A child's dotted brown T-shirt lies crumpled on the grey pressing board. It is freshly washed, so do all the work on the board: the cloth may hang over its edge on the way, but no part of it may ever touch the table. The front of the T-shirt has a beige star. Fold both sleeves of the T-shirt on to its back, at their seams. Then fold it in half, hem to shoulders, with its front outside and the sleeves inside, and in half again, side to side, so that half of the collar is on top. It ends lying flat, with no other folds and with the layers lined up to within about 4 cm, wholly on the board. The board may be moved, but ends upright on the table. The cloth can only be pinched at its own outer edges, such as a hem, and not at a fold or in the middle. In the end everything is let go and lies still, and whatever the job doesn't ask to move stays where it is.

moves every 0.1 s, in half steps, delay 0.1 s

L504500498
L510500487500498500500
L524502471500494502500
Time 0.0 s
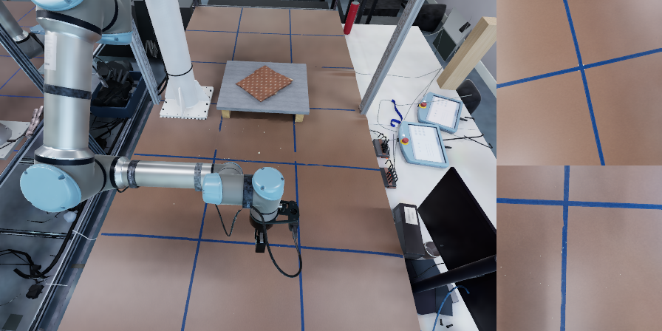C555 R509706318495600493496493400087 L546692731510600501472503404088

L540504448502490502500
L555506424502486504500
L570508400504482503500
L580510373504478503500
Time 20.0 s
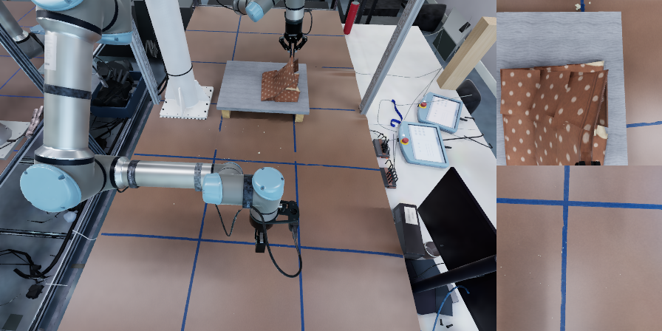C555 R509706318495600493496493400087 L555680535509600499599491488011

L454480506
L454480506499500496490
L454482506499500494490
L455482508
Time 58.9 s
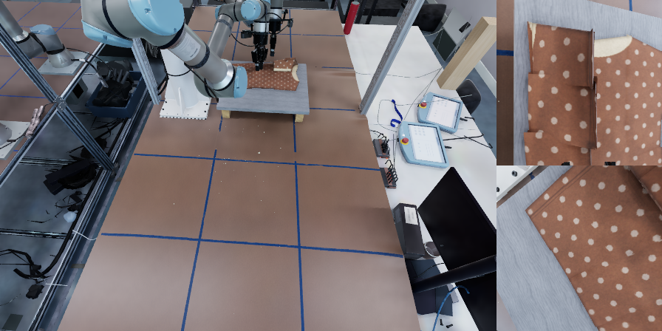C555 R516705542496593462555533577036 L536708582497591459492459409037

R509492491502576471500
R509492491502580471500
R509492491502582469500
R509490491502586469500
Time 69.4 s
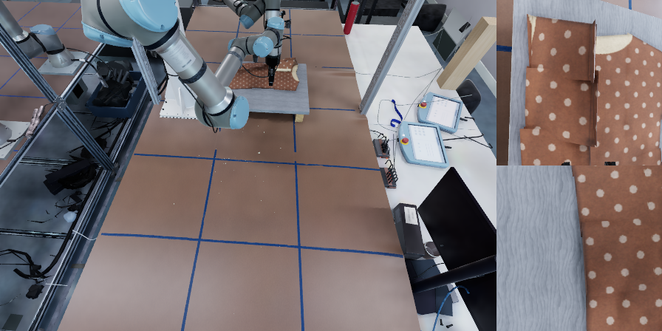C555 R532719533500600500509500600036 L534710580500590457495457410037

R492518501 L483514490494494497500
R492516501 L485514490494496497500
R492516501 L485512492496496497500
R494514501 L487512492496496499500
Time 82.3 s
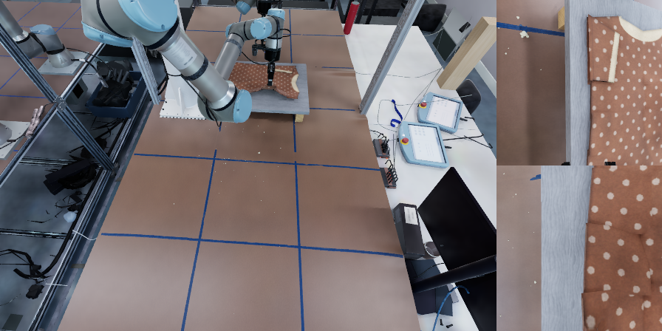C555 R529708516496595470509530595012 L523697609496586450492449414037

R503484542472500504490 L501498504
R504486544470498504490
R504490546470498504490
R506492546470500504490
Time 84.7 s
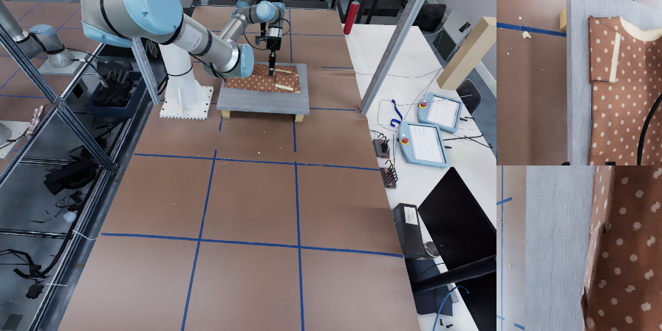C555 R532711539492582443507558581012 L523697610496586450492450414037

R501502510
R501502510
R501502510
R501502510
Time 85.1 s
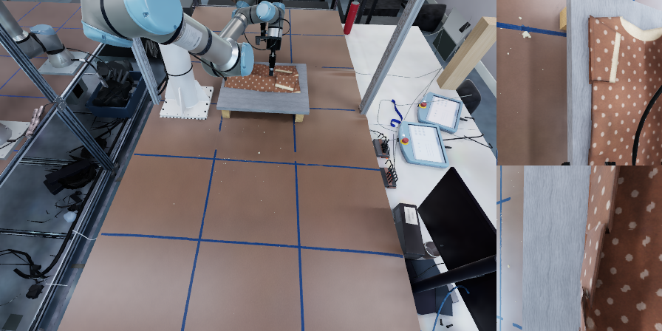C555 R532711540492582443507558581012 L523697610496586450492450414037

R501502510
R499502508
R499504508
R501504508
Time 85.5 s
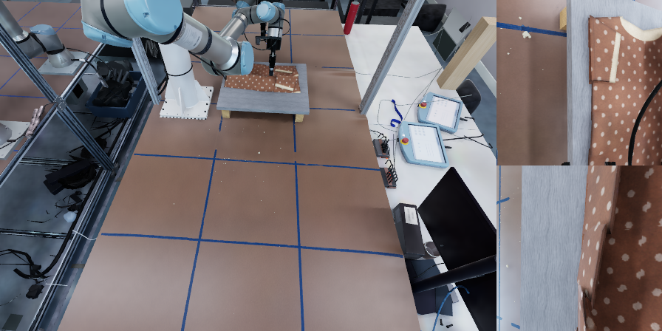C555 R532712541492582443507558581012 L523697610496586450492450414037

R501504510
R501502508
R501500506
R501500506
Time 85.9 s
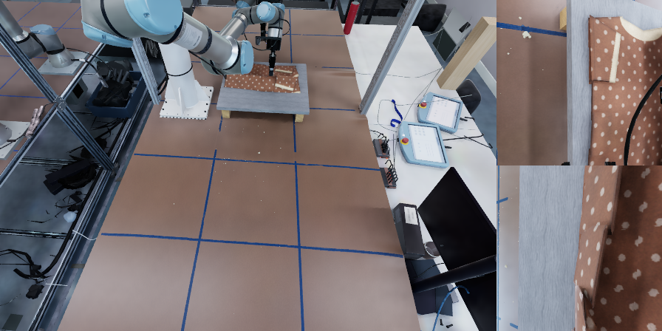C555 R533713542492582443507558581012 L523697610496586450492450414037

R501498504
hold
hold
hold
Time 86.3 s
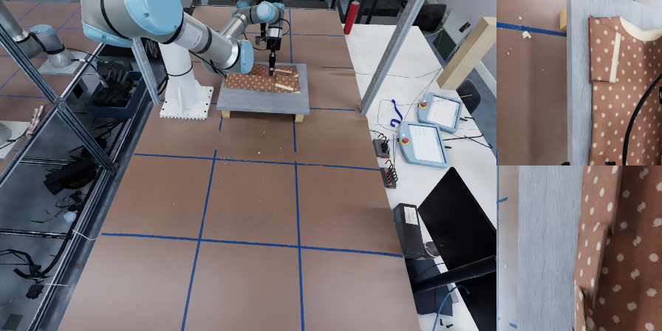C555 R533713542492582443507558581012 L523697610496586450492450414037

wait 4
R500500500500500500525
R500500500500500500525
R500500500500500500525
R500500500500500500525
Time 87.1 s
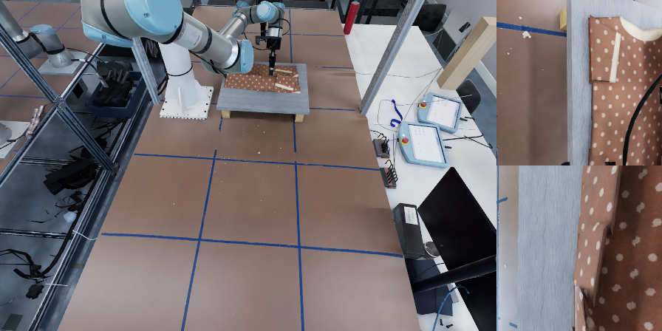C555 R533712542493582443507558582014 L523697610496586450492450414037

R500500500500500500519
hold
hold
hold
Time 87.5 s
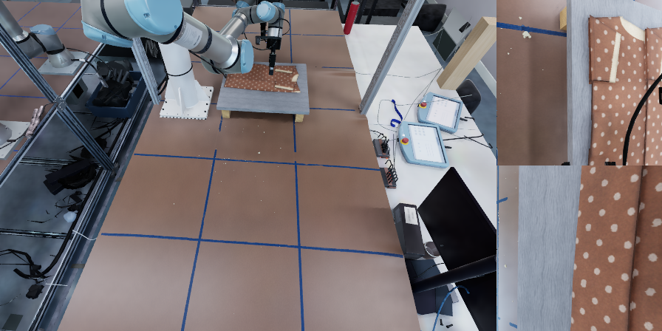C555 R533712542493582443507558582037 L523697610496586450492450414037

hold
hold
hold
hold
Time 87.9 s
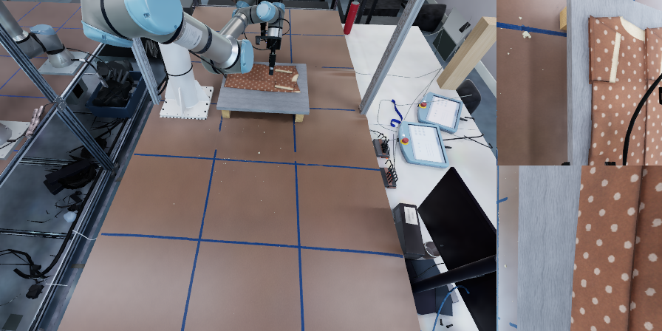C555 R533712542493582443507558582036 L523697610496586450492450414037

hold
R501490504
R501480510
R502470516
R503462520
R505458520
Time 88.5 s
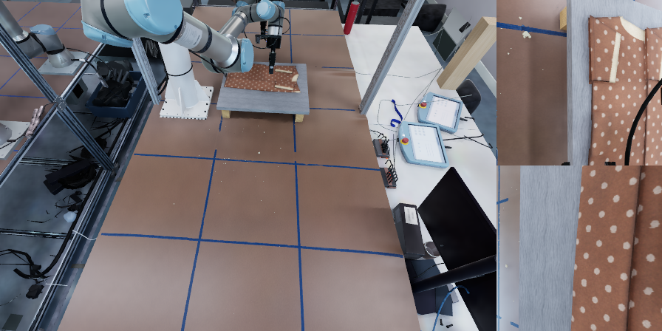C555 R532711543493582443507557582036 L523697610496586450492450414037

R505456522
R506464515
R505474509
R505484505
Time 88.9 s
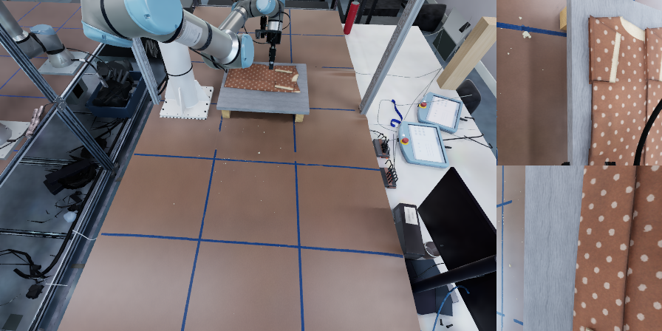C555 R532706546493582443506558582036 L523697610496586450492450414037

R504490501
R504494499
R504496499
R504498498
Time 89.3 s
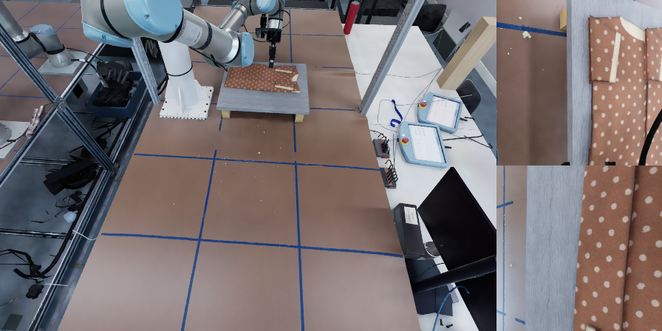C555 R533705547493582443506558582036 L523697610496586450492450414037

hold
hold
hold
hold
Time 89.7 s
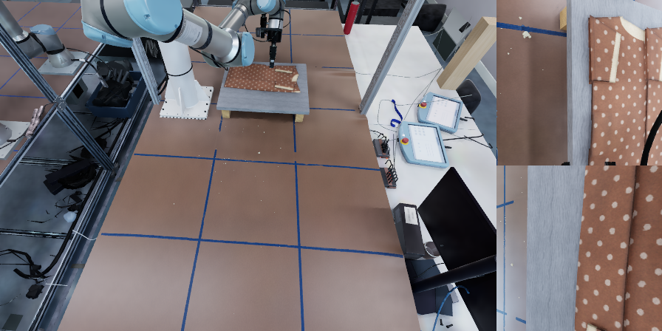C555 R533704547493582443507557582036 L523697610496586450492450414037

hold
R508510497506502497500
R529534488517506494500
R559560472535514489500
R589580452555520485500
R606582434570524483500
R612564417580524482500
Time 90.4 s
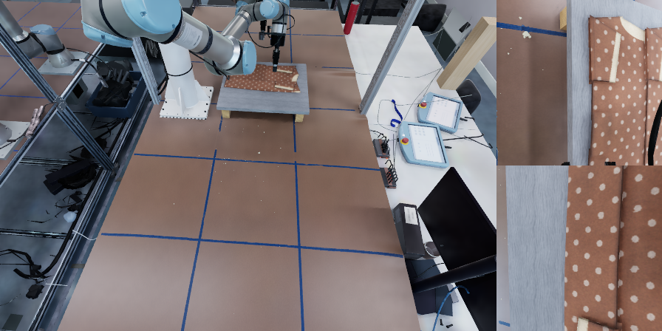C555 R539710544493589454513546588036 L523697610496586450492450414037

R601536406583522483500
R581510407575516486500
R556492422559510488500
R533488445539506493500
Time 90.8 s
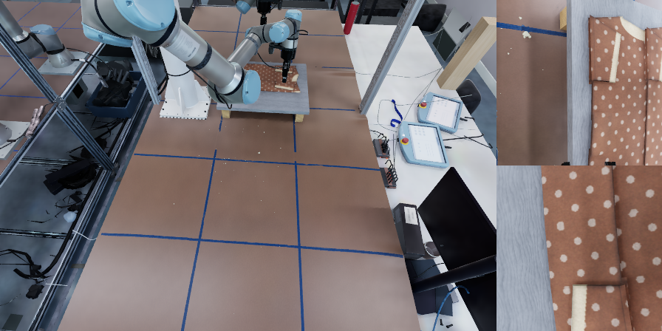C555 R552716534497599486524514596036 L523697610496586450492450414037

R518490465524502495500
R508494481512502498500
R503498490
R501500494
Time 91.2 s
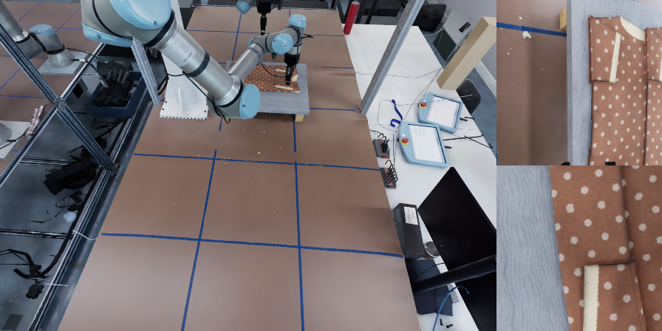C555 R555715529500600499526501597036 L523697610496586450492450414037

hold
hold
hold
hold
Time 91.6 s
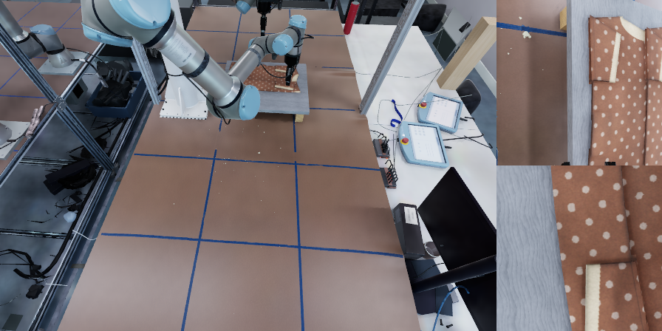C555 R555715529500600500526500597036 L523697610496586450492450414037

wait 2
R490506503500500500493
R483510506500500500493
R477514509500502500493
R469518512
R469518512
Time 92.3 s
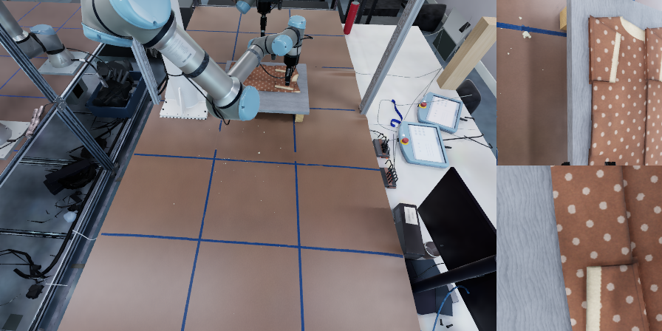C555 R554716529500600500527500596030 L523697610496586450492450414037

R471518512
R473516510
R475514509
R477514509
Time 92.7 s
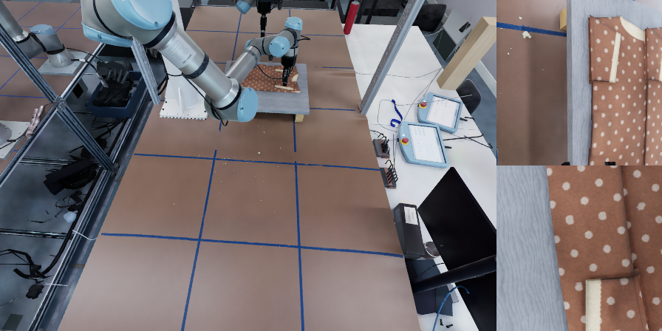C555 R551718530500600500527500596029 L523697610496586450492450414037

R479512509
R479512509500502500500
R481510507
R483508506
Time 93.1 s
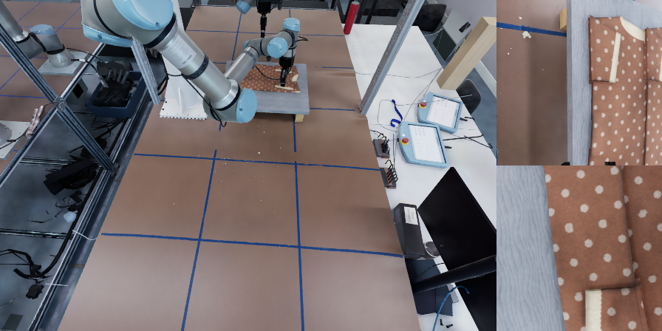C555 R549719530500600500527500596029 L523697610496586450492450414037

R487510506
R491510505
R493512505
R494512503
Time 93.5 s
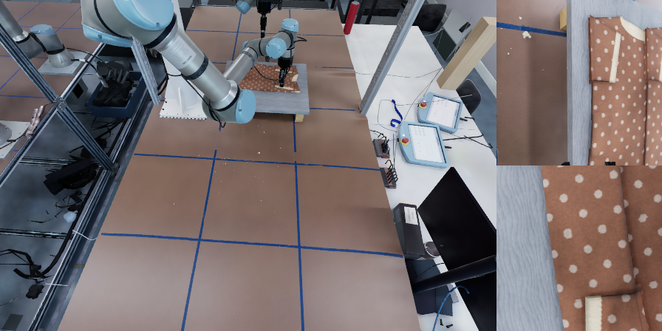C555 R547720531500600500528500596029 L523697610496586450492450414037

R496512502
R496512501
R496512501
R496512501
